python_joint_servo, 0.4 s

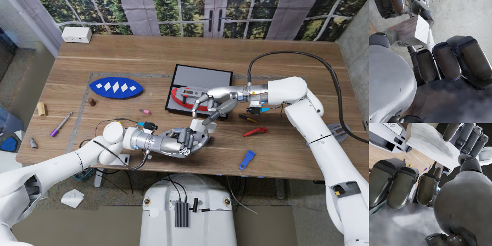R joints -33 -43 -25 -93 25 6 67, 420 -53 240, -73 58 -36, -68 -55 49, 38, tips -69 -140 228, -68 -188 228, -31 -144 132, -12 -150 120, 3 -158 114. L joints 14 51 85 -92 120 42 62, 401 -57 210, 66 -74 12, -69 -54 48, 22, tips -65 148 220, -64 180 221, -29 146 128, -12 151 120, 5 160 111. Camera 121 -9 855, 42 1 -91, 0 -100 -2
right.servo_j([-0.581, -0.751, -0.432, -1.629, 0.437, 0.098, 1.169])
right.gripper.move(0.038)
right.move_thumb(-0.069, -0.140, 0.228)
right.move_index(-0.068, -0.188, 0.228)
right.move_middle(-0.031, -0.144, 0.132)
right.move_ring(-0.012, -0.150, 0.120)
right.move_little(0.003, -0.158, 0.114)
left.servo_j([0.250, 0.887, 1.487, -1.603, 2.101, 0.728, 1.076])
left.gripper.move(0.022)
left.move_thumb(-0.065, 0.148, 0.220)
left.move_index(-0.064, 0.180, 0.221)
left.move_middle(-0.029, 0.146, 0.128)
left.move_ring(-0.012, 0.151, 0.120)
left.move_little(0.005, 0.160, 0.111)

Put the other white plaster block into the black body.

right.servo_j([-0.537, -0.935, -0.497, -1.639, 0.360, 0.195, 1.077])
right.gripper.move(0.040)
right.move_thumb(-0.069, -0.141, 0.228)
right.move_index(-0.067, -0.188, 0.228)
left.servo_j([0.216, 0.884, 1.585, -1.621, 2.047, 0.764, 0.986])
left.gripper.move(0.000)
